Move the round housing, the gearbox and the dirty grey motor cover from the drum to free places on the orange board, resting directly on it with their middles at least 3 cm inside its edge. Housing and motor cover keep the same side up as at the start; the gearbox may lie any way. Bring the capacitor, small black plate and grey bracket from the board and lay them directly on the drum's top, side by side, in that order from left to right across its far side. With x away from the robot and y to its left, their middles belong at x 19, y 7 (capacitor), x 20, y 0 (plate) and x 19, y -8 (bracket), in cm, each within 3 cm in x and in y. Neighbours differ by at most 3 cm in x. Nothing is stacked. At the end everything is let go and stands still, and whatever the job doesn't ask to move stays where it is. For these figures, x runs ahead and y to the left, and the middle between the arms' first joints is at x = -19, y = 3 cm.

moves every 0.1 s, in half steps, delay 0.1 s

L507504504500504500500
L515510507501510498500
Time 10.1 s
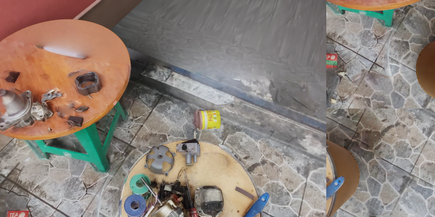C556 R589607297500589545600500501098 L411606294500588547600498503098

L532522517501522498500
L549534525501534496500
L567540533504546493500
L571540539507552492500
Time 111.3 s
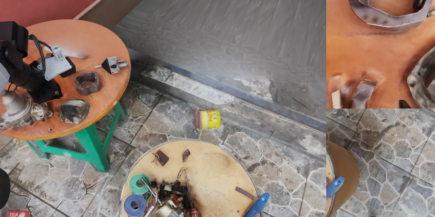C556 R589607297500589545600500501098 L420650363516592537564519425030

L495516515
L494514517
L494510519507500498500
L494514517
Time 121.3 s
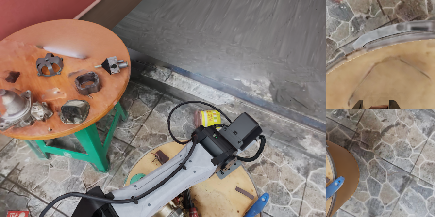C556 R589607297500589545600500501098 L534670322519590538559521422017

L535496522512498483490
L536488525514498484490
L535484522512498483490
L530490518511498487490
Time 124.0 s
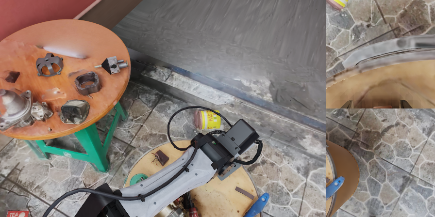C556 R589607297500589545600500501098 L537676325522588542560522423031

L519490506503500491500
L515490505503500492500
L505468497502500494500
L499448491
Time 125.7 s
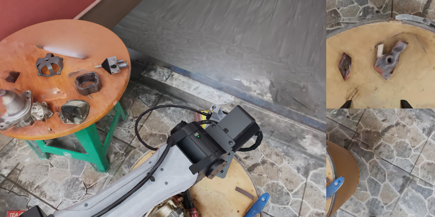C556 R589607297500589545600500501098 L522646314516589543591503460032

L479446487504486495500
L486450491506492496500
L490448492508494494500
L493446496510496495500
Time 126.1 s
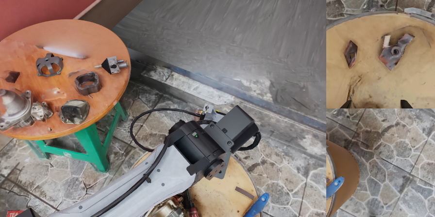C556 R589607297500589545600500501098 L520645312513590542594502466032

L495446496511498493500
L495446496511498493500
L495446496511498493500
L495446496511498493500
L495446496511498493500
L495446496511498493500
L495446496511498493500
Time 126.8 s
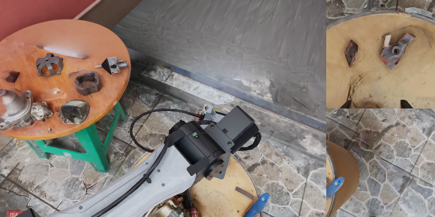C556 R589607297500589545600500501098 L520645312513590542594502467032

L495452496508498494500
L496470499505500497500
L496492501
L497506501
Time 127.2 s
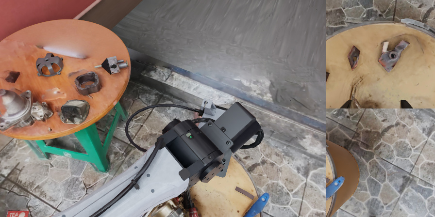C556 R589607297500589545600500501098 L519638312516587546594500467032

L497506501
L499506502
L497506501
L499506502
L499506502
L497506501
L499506502
L499506502
L499506502
L497504478
L496502456499504502500
L493502434
L497492434501506498500
L501486448504504495500
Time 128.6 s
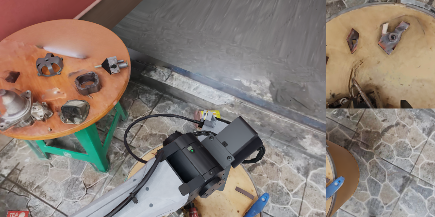C556 R589607297500589545600500501098 L518639304514589544593502465032

L500490462504502495500
L501496473
L501500479
L502500482
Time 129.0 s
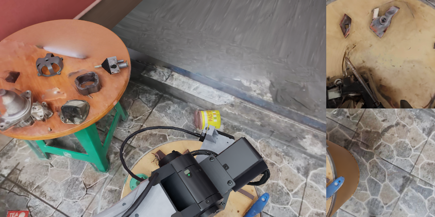C556 R589607297500589545600500501098 L518637297517588545593502462032

L499500483
L499498483
L499498485501500498500
L499498485
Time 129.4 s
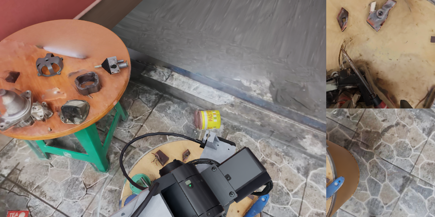C556 R589607297500589545600500501098 L518637293517588545593501462032

L500500487
L501500492
hold
hold
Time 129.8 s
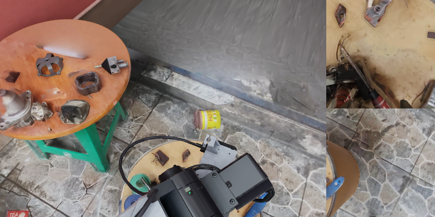C556 R589607297500589545600500501098 L518637291517588545593501462032

hold
hold
hold
hold
hold
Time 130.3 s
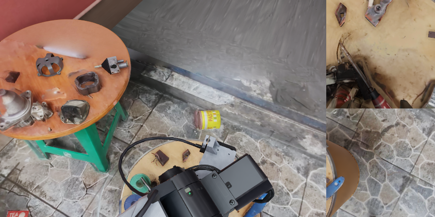C556 R589607297500589545600500501098 L517637291517588545593501462032

hold
hold
hold
hold
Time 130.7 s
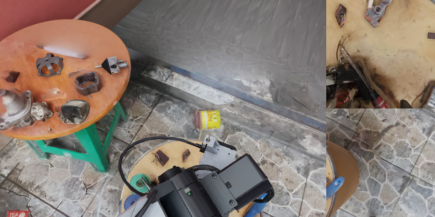C556 R589607297500589545600500501098 L518637291517587545593501463032

hold
hold
hold
hold
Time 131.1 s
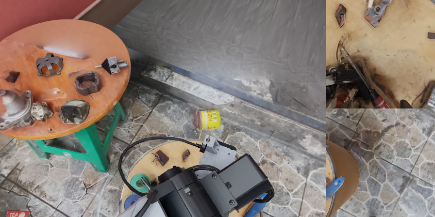C556 R589607297500589545600500501098 L518637291517587545593501463032

hold
hold
hold
hold
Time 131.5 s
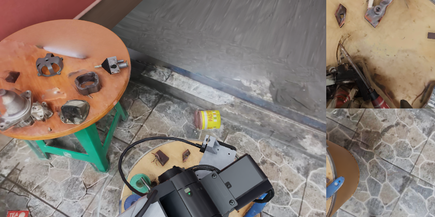C556 R589607297500589545600500501098 L518637291517587545593501463032

done
